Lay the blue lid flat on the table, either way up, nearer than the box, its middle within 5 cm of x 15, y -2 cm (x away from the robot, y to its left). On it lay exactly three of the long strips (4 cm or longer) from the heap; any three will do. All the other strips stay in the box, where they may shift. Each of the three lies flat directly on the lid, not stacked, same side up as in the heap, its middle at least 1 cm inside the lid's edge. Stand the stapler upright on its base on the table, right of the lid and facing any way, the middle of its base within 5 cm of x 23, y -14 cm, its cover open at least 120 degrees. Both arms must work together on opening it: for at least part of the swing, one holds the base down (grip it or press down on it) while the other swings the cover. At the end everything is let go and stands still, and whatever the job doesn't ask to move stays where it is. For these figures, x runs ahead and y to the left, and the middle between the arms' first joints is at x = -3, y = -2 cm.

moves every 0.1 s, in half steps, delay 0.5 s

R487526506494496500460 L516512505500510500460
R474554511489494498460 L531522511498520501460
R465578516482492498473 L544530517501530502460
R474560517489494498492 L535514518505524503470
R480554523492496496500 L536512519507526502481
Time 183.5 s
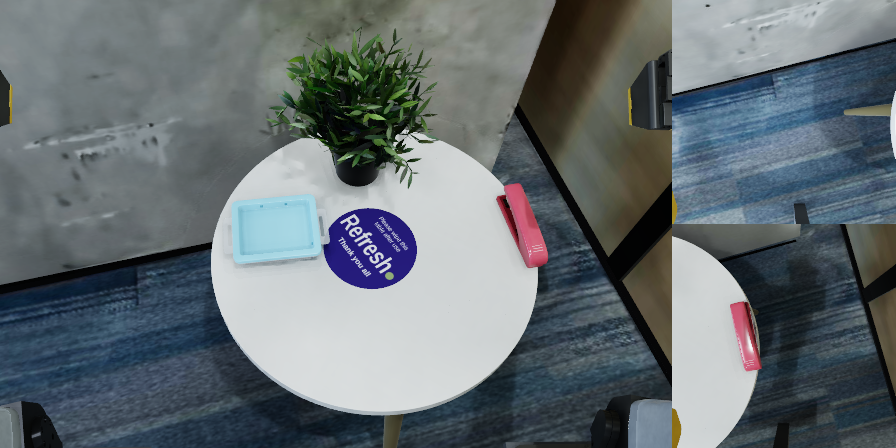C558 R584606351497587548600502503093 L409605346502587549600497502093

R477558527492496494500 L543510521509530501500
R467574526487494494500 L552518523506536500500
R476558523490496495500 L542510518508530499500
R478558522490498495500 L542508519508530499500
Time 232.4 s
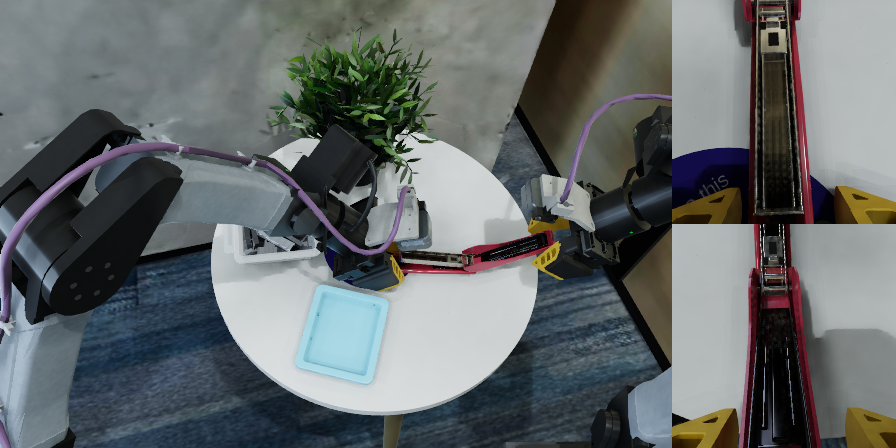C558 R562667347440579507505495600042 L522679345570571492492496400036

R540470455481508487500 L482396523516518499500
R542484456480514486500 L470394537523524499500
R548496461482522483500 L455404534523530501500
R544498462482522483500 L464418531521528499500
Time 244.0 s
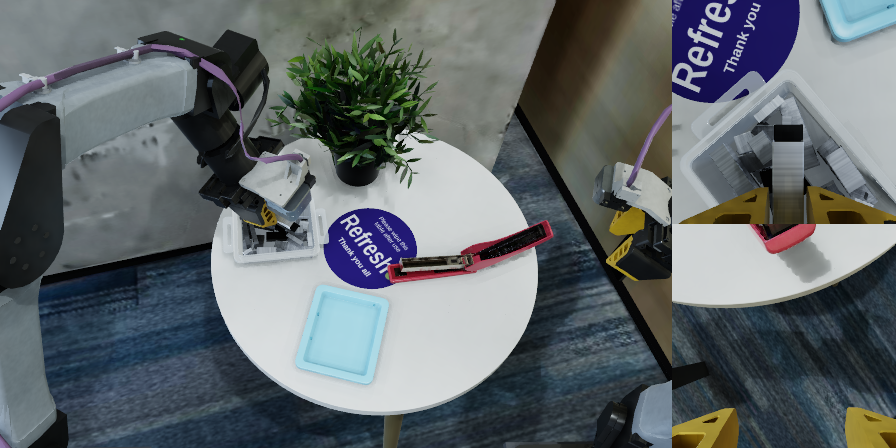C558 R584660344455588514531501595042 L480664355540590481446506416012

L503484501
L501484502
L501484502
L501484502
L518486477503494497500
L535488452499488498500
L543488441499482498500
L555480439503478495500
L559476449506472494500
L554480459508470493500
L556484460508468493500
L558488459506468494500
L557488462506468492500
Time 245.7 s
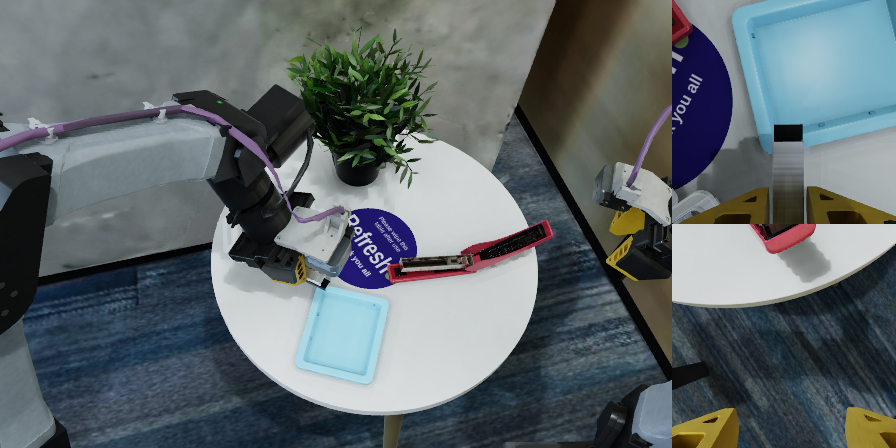C558 R584660344455588514531501595042 L490667334538590477456496410012

L534480506513480487500
L527484512513484487500
L522490514514488487500
L521492512514490487500
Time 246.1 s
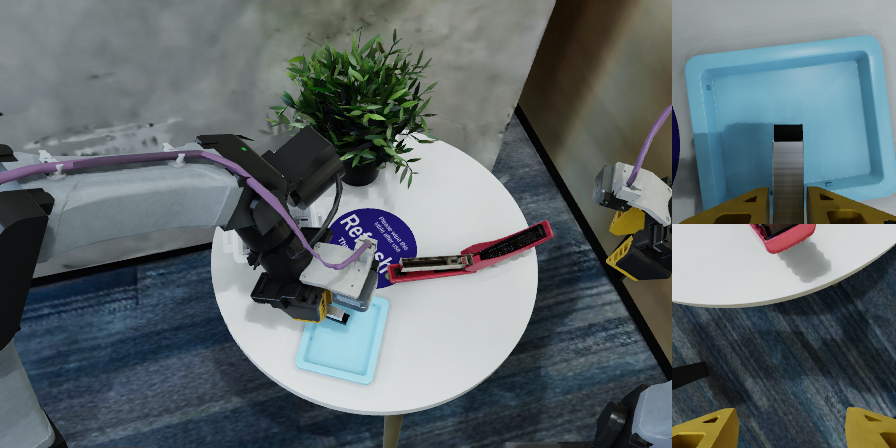C558 R584660344455588514531501595042 L496670323538590478466491406012

L523494511513492487500
L523492513513494487500
L524494515514494487500
L520500510513494489500
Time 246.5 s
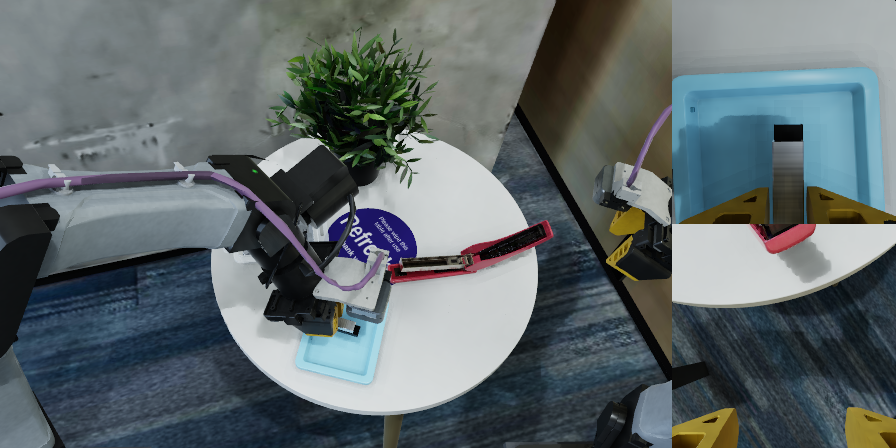C558 R584660343455588514531501595042 L499671321539590480472491404012

L518498511511494490500
L519492513511496490500
L518488517511496490500
L518488515511496490500
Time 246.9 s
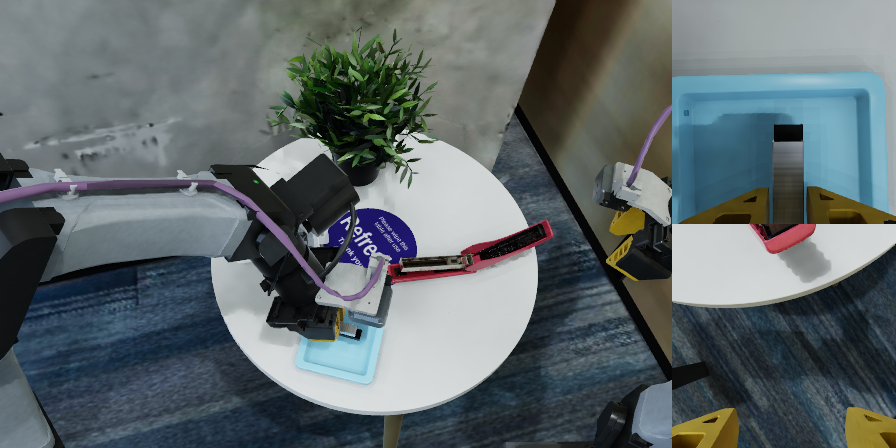C558 R584660343455588514531501595042 L500673320540590481474491404012

L516490516511496490500
L516490516511496490500
L515490514509496490500
L515490514509496490500
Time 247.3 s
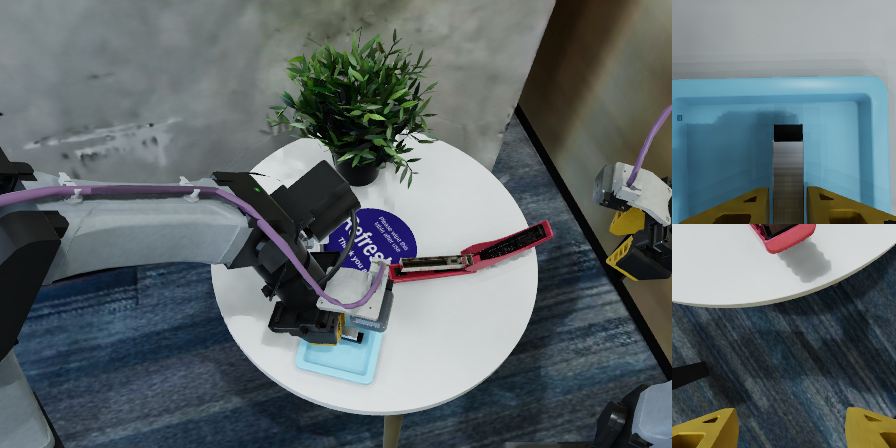C558 R584660343455588514531501595042 L500674319540590482475492404012

L515490514509496490500
L515490514509496490500
L515490512509496490500
L515490512509496490500
L513490513510496492500
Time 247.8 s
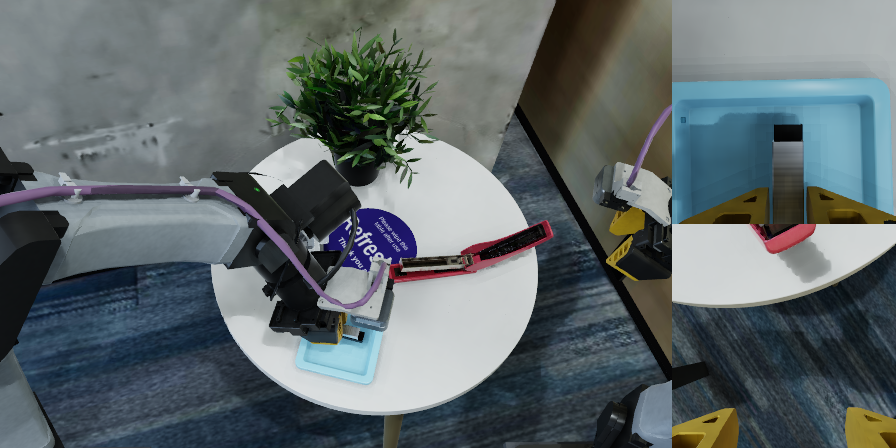C558 R584660343455588514531501595042 L500674320541590482475493404012

L513488513510496492500
L512488511508498493500
L512488511508498493500
L512488511508498493500
L512488511508498493500
L512488511508498493500
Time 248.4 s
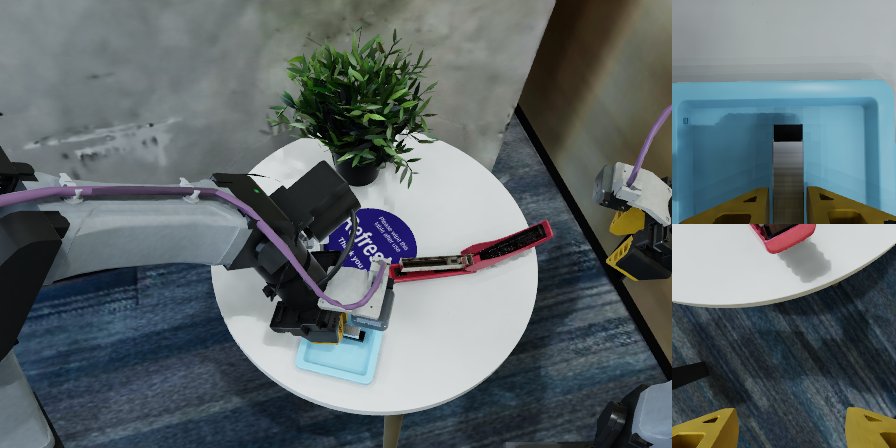C558 R584660343455588514531501595042 L501674320541590483475493403012

L512488511508498493500
L511488509508498493500
L508490506506498494500
L505490503504500494500
L503488503
L503488503
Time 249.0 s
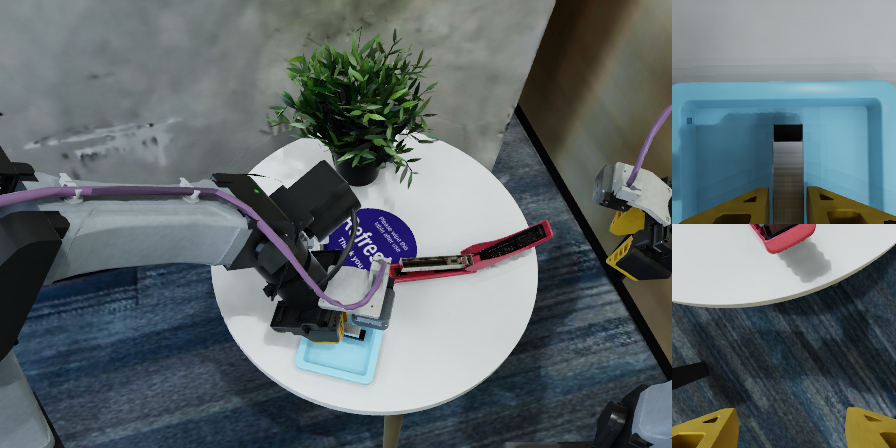C558 R584660343455588514531501595042 L501674320542589484476494403012

L503488503
L503488503
L503488503
L503488503
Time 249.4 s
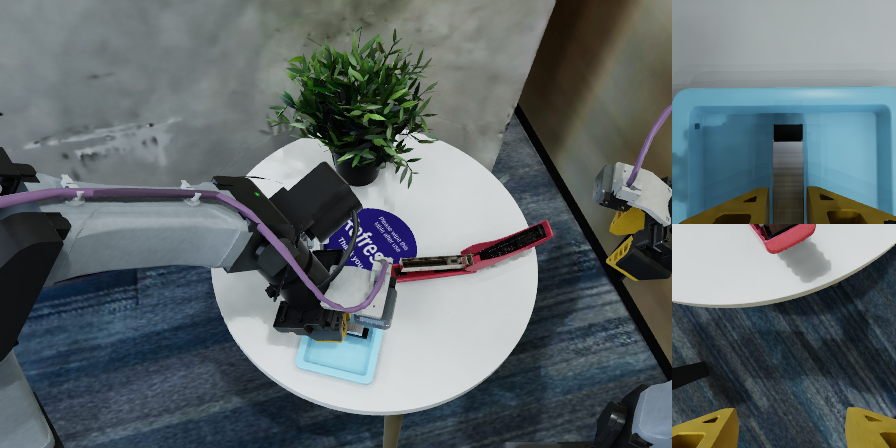C558 R584660343455588514531501595042 L502675321543589486476496403012

L503488501
L503488501
L501496502502500499500
L501502502
L501506502500502500500
L500512500499502503500
L497518499
L497522499496502506500
L497524499496502506500
L497522497496502506500
L497516499
L500512500
L500512500
L498512501
L498512501
L500512500
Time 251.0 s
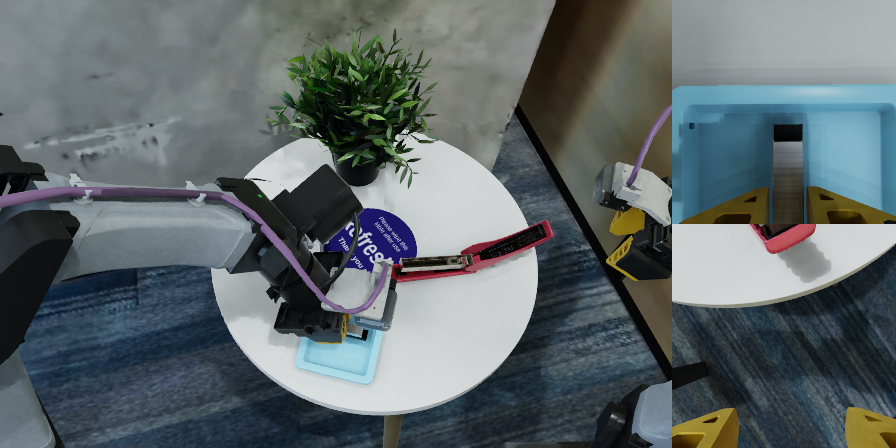C558 R584660343455588514531501595042 L502676321542590485476495403012

L498512501
L498512501
L500512500
L500512500
L498512501
L498512501
L500512500
L498512501
L498512501
L498512501
L500512500
L500512500
L500508500
L500506500
L500504500
L500504500
L500504500
L500504500
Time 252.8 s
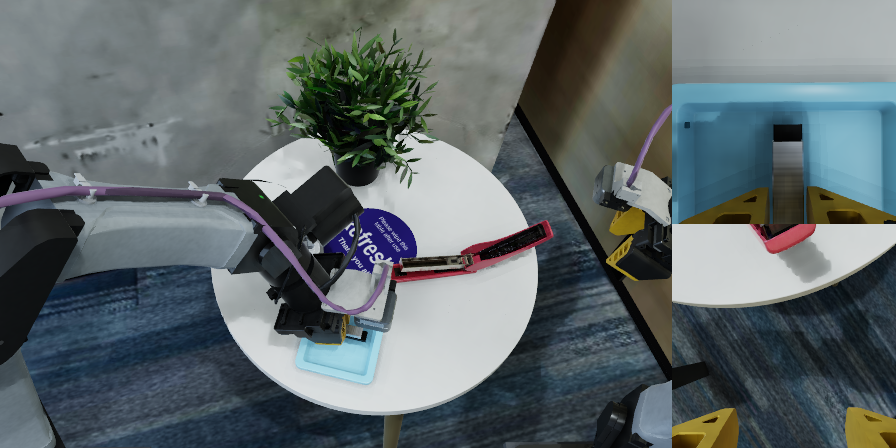C558 R584660343455588514531501595042 L501677321541590485476494403012

L500504500
L500504500
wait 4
L501498502500502500506
L500498500500500500506
L499500498500500500505
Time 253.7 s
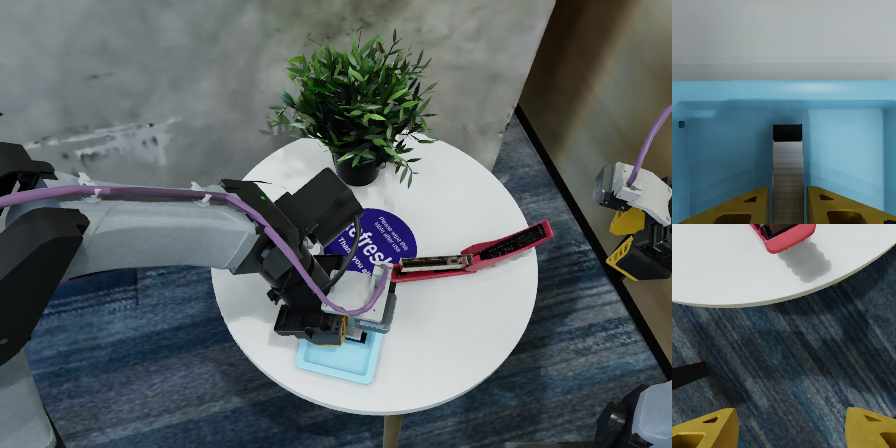C558 R584660343455588514531501595042 L501678320541590484476493403012

hold
hold
hold
L500490500501500497500
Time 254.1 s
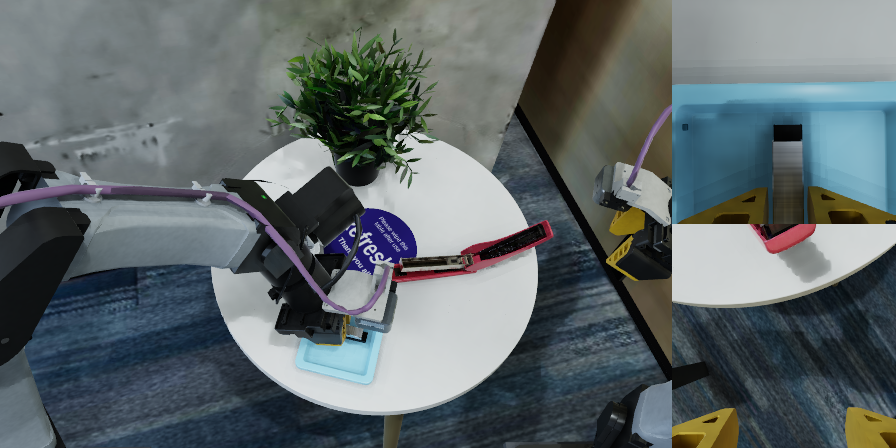C558 R584660343455588514531501595042 L502677321541590484475494403014

L503478501504500494500
L503480501504500494500
L503480501503500495500
L501486502
L500492500501500497500
L499498498500500500500
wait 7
L501488502501500497500
L503478503504500494500
L503484501503500495500
L500490500501500497500
L500496500
L500496500
L499496498
L499494498
L500496500
L500496500
L500496500
L499496498
L500496500
L500496500
L500496500
L499496498
L499496498
L500496500
L500496500
L499496498
L503482501503500495500
L505468503506500492500
L505470503506500492500
L503474501504500494500
L500490500
L497504499498500501500
L497508497
L496514495497500503500
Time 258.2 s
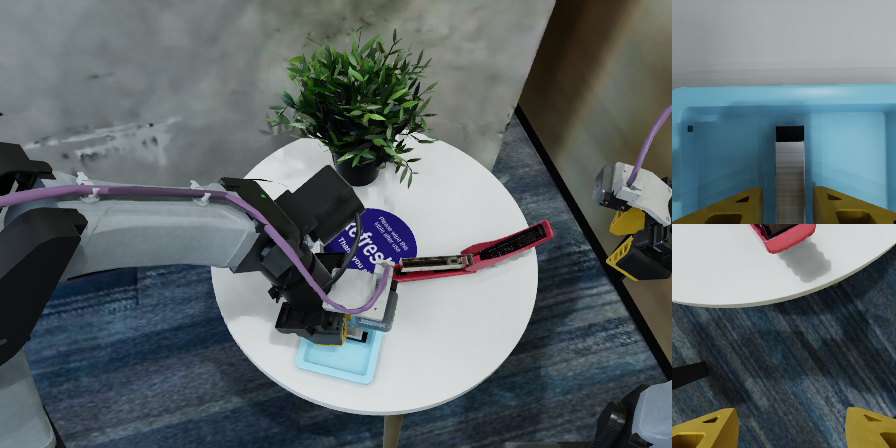C558 R584660343455588514531501595042 L502676321542590485475495403017

L496518495495500504500
L494518496495500504500
L494518496
L496518495
L496518493
L496518493
L496518495
L496518495
L496518495
L496518493
L496518493
L496514495
L496512495
L498512494
L498512494
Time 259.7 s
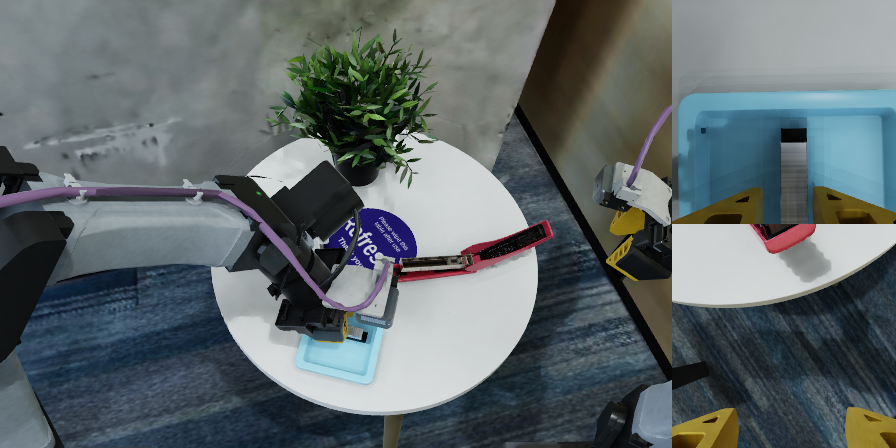C558 R584660343455588514531501595042 L502675321543589486475497403017

L496510495
L496510495
L496512495
L496512495
L496510495
L498512494
L498512494
L496512495
L496510495
L496510495
L498512494
L496512495
L496512495
L496512495
L498510494
L498510494
L496510495
L497508497
L497508497
L498508494
L498508494
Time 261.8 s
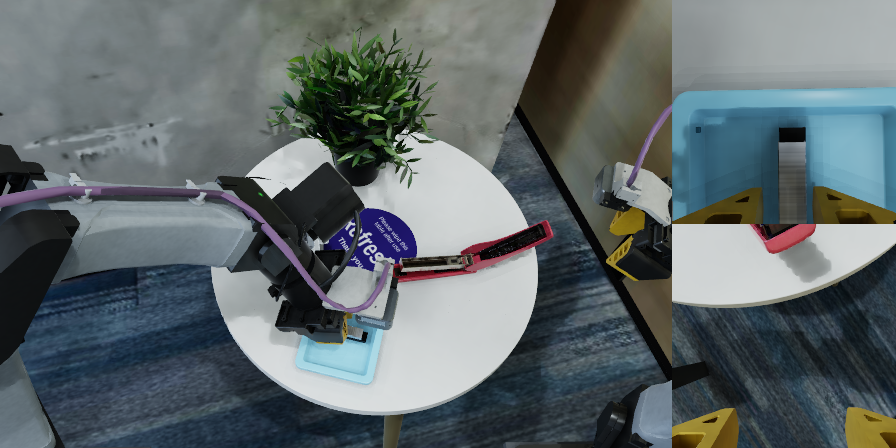C558 R584660343455588514531501595042 L502676321542589485475496403017

L498508494
L497508497
L497508497
L497508497
L498508494
L497512492
L496516493495500504500
L496514495
L496514495
L499504496498500501500
L499496498
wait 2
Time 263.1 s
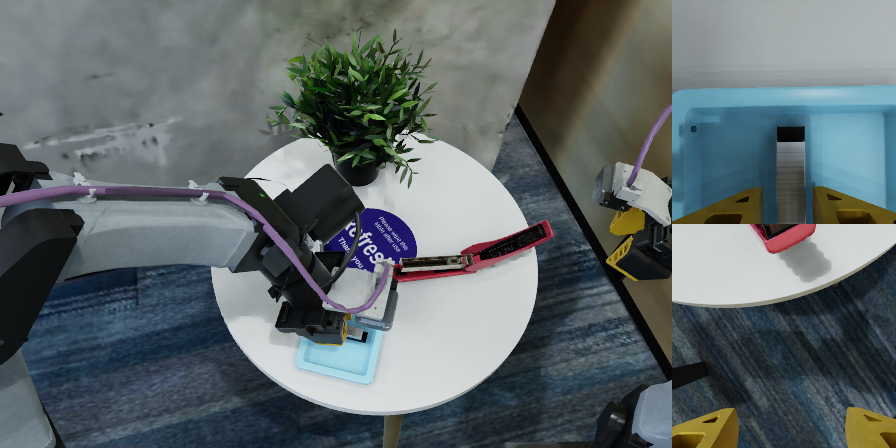C558 R584660343455588514531501595042 L502677321541590485475495403017

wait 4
L502496499
L502496499
L502496499
L502496499
L502496499
hold
hold
L505486503503500495500
L506476504506500494500
L506476504506500494500
L506478504506500494500
L501488504503500497500
L498498501
L497504499501500502500
L497506499
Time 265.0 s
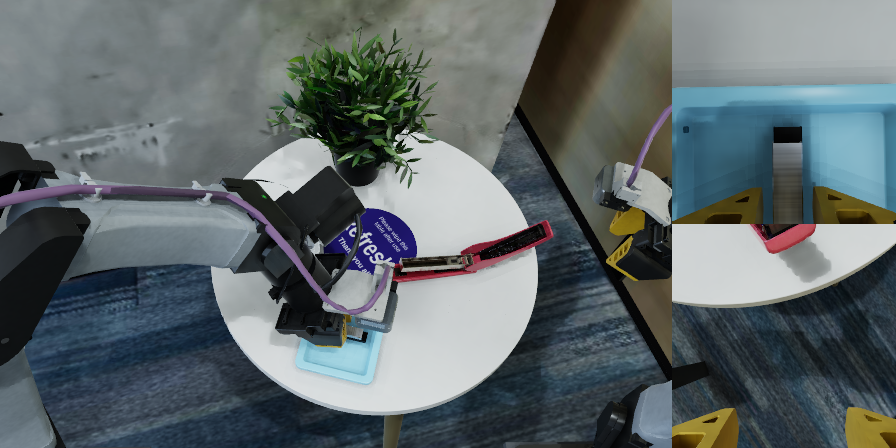C558 R584660343455588514531501595042 L502677321541590484475494403017

L497506499
L496506499
L496506499
L496506499
L496506499
L496506499
L496506499
L496504499
L497504499
L498504501
L498504501
L498504501
L498504501
L498504501
L498504501
L497506499
L496510499499500503500
L498508501
L499506503
L501504502
L501502502
hold
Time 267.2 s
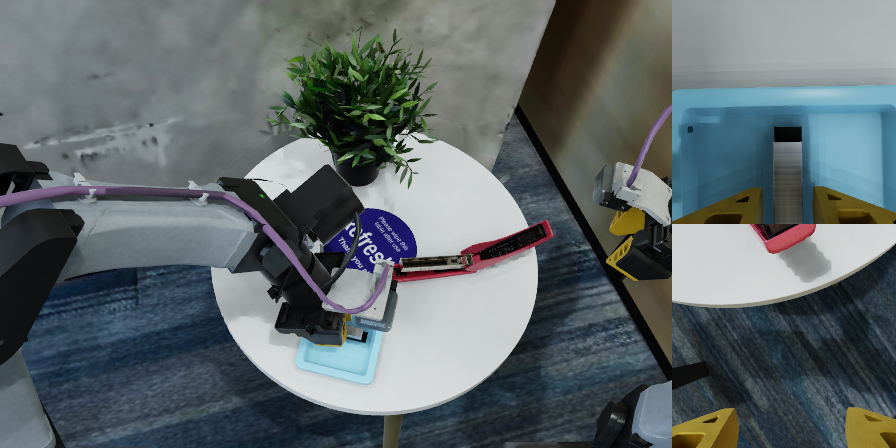C558 R584660343455588514531501595042 L502677321542590484475495403017

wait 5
L503498503
L504496505
L504496505
L504496505
L505496503
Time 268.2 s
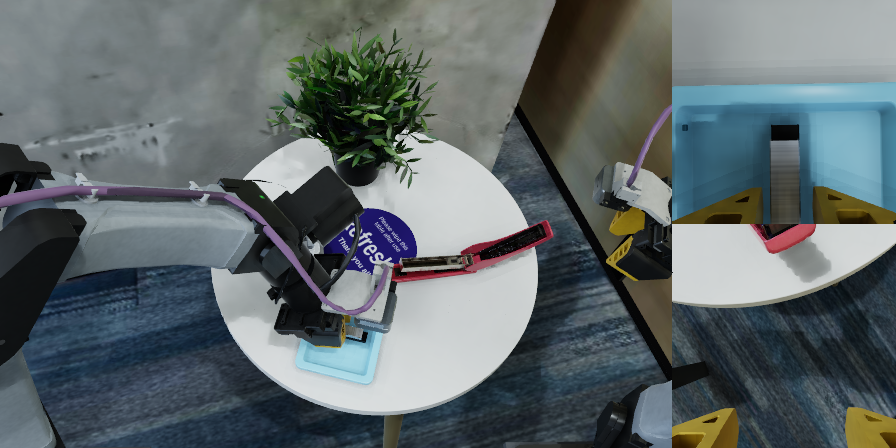C558 R584660343455588514531501595042 L502677320541590484475494403017

L505496503
L504494505
L496494506501498497507
L489494506501498497507
L485494505
L480496503
L475498502
L473496501
L479492501
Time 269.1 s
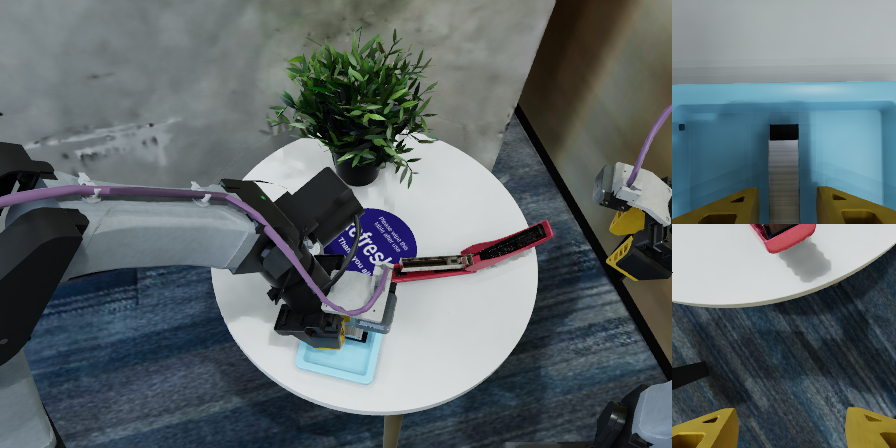C558 R584660343455588514531501595042 L502677320541590484475494403022

L485486501
L489486499
L491486497
L492486496
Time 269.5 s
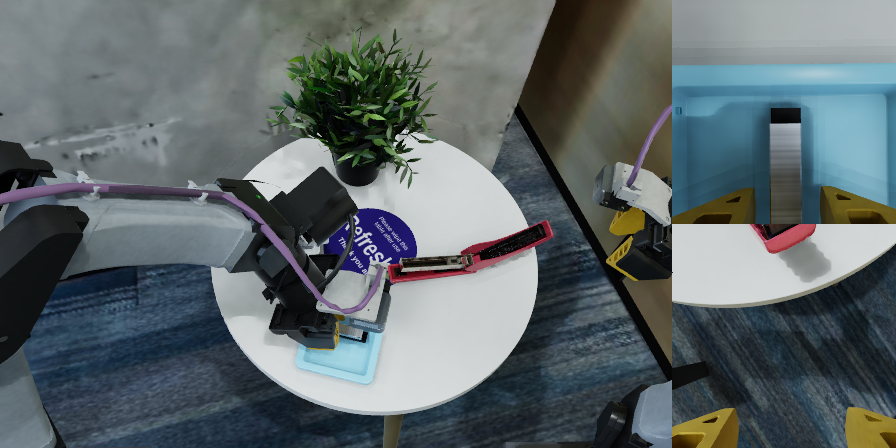C558 R584660343455588514531501595042 L499679321540590484476493403024

L493486498
L493486498
L493486498
L493486498
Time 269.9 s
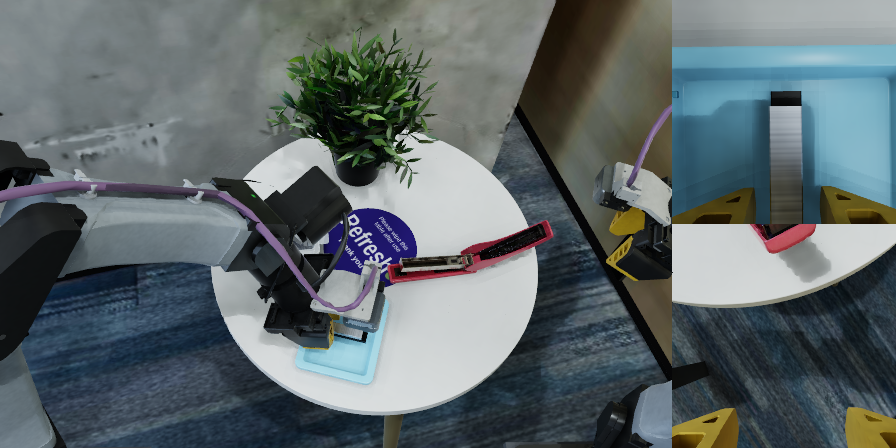C558 R584660343455588514531501595042 L498679321540590484475493403024

L493486498
L495486497
L500488500
L501492497
L501496497
L501496497
L501496497
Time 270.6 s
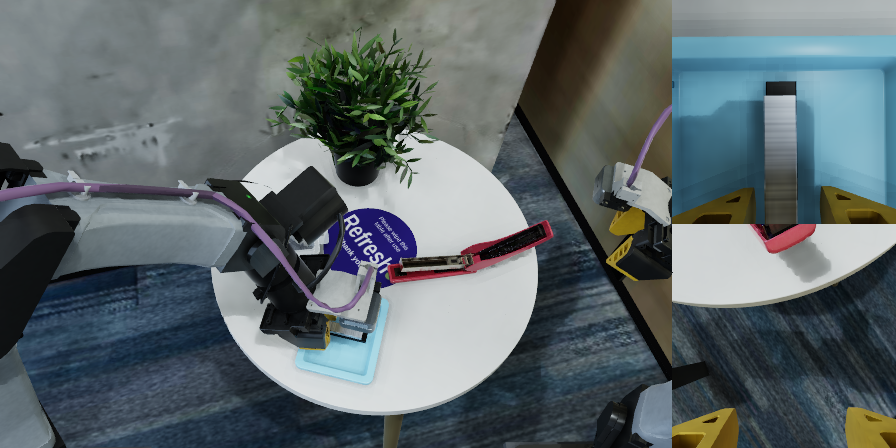C558 R584660343455588514531501595042 L497679321540590484476494403024

L501496497
L501496497
L501496497
L501496497
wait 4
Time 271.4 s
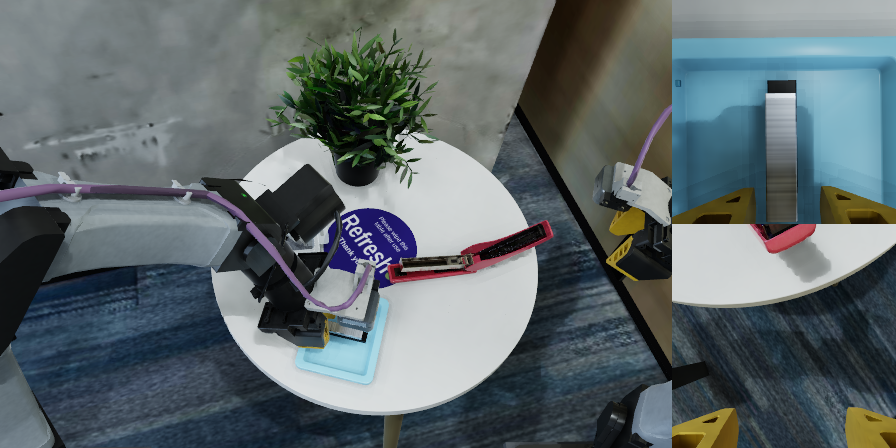C558 R584660343455588514531501595042 L497678321541590484476494403024

hold
L501502502
L501502504
L501502504
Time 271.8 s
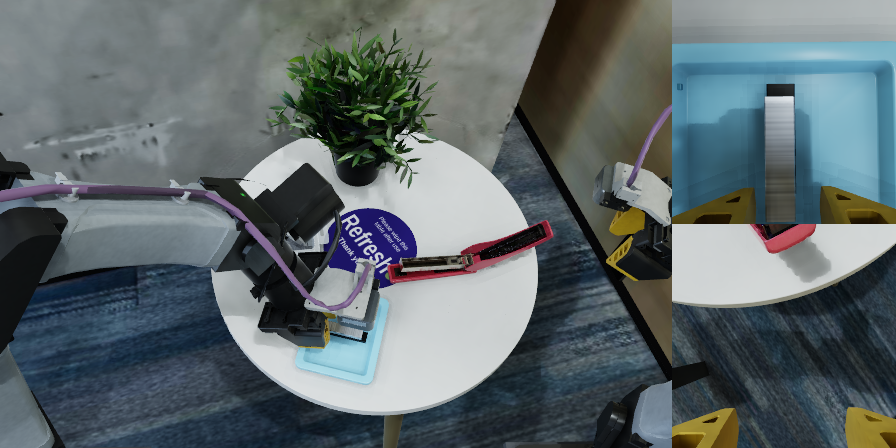C558 R584660343455588514531501595042 L497677321542590484475494403024

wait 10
L503500501501500502484
L503500501501500502484
L503500503501500502493
L503500503
hold
hold
L501502502501500502505
hold
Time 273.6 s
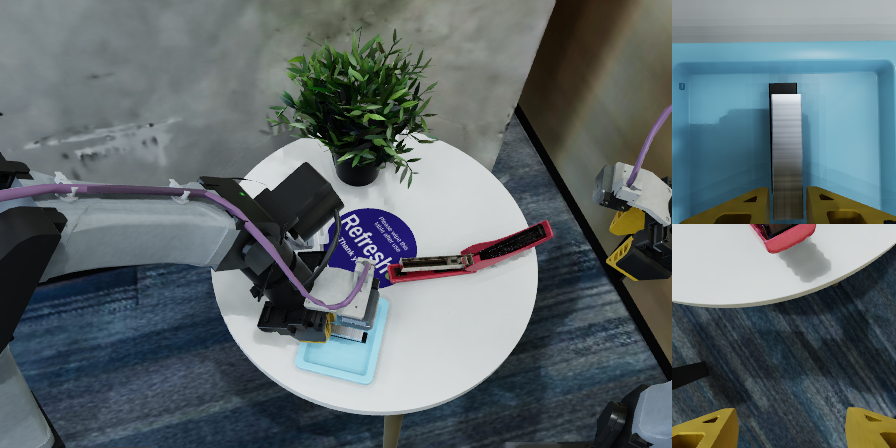C558 R584660343455588514531501595042 L497677321542589484475494403011

L504474505506500494500
L510446509513500487500
L510438509514500485500
L510434509516500484500
L506458506509500490500
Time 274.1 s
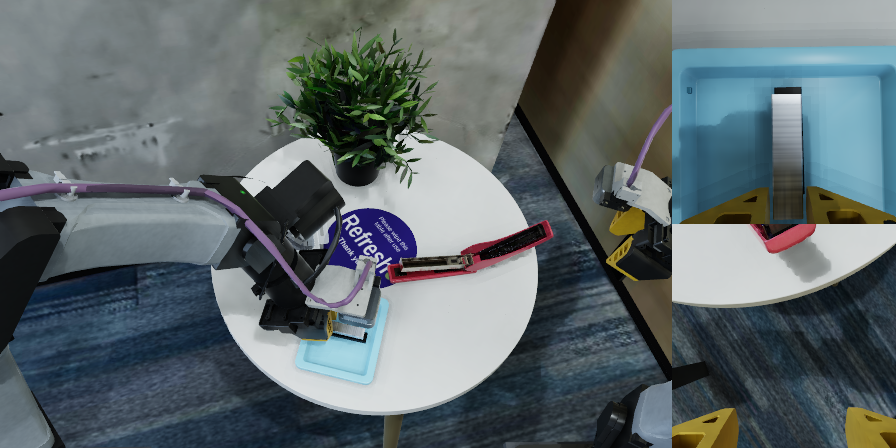C558 R584660343455588514531501595042 L497677322542589485475495403011

L503484503
L501492502
L501492502
L500492500
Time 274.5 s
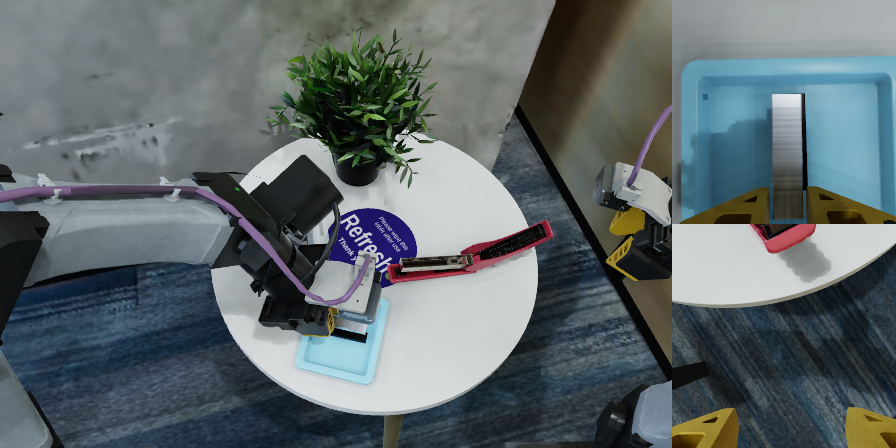C558 R584660343455588514531501595042 L498673322545588487475499403011

L500492500
L500492500
L500492500
L500492500
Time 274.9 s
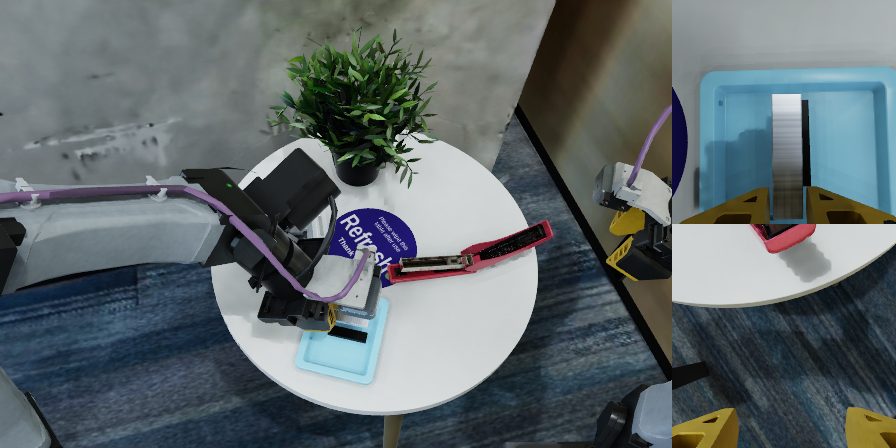C558 R584660343455588514531501595042 L498670323547588489475501403011

L500492500
L500494500
L500494500
L500494500
L500496500
hold
hold
hold
L500496500
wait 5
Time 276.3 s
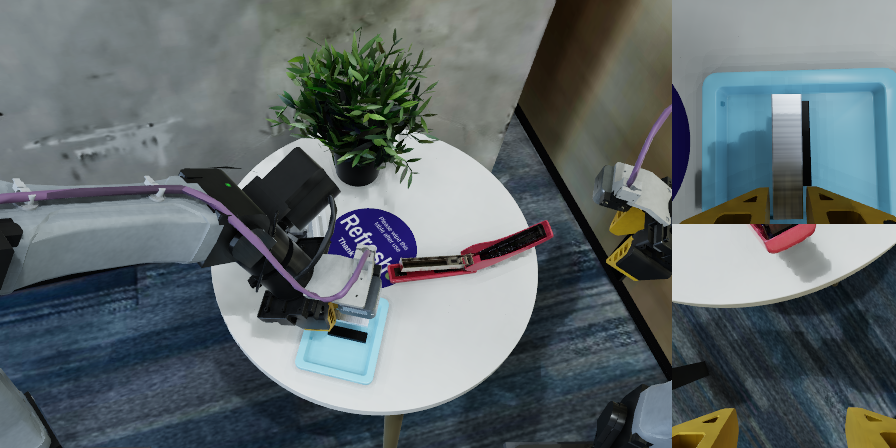C558 R584660343455588514531501595042 L499670323547587489475501403011

L503506514
L507508527
L513508538
L518510547
L513526533496500506500
L505538515491500510500
L499538504491500510500
